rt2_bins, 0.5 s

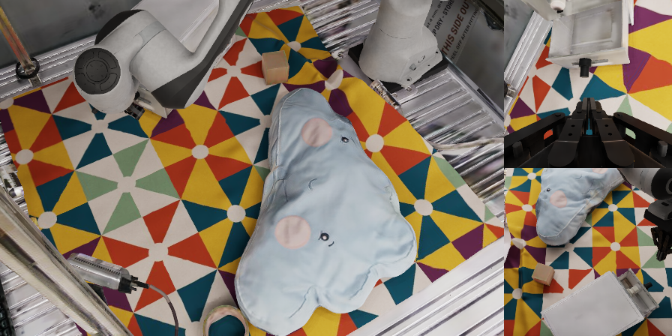R 676 -105 157, -9 -52 -85, -51 76 -41, 2. Camera 733 606 976, -24 -45 -86, -88 48 0

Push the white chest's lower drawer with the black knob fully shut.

0 131 125 121 125 127 123 254
